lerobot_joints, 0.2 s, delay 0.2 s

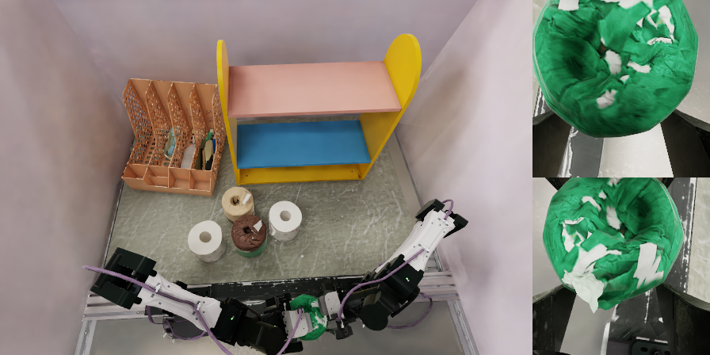R joints 132 22 21 -39 28 21, -68 -128 110, -10 82 -56, 99 13 1, 81. L joints -115 79 39 0 -26 -19, -82 -40 95, 13 -80 -59, -99 -14 -3, 83. Camera -122 30 988, 50 -3 -87, -6 -100 0
{"right_j1.pos": 132.0, "right_j2.pos": 21.9, "right_j3.pos": 21.3, "right_j4.pos": -38.8, "right_j5.pos": 27.6, "right_j6.pos": 20.8, "right_grip.pos": 89, "left_j1.pos": -114.8, "left_j2.pos": 79.2, "left_j3.pos": 38.7, "left_j4.pos": -0.3, "left_j5.pos": -26.4, "left_j6.pos": -18.9, "left_grip.pos": 92}

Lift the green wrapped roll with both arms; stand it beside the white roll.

{"right_j1.pos": 131.2, "right_j2.pos": 26.8, "right_j3.pos": 33.9, "right_j4.pos": -44.8, "right_j5.pos": 26.5, "right_j6.pos": 19.6, "right_grip.pos": 89, "left_j1.pos": -114.0, "left_j2.pos": 75.2, "left_j3.pos": 49.4, "left_j4.pos": -12.4, "left_j5.pos": -25.1, "left_j6.pos": -17.4, "left_grip.pos": 92}
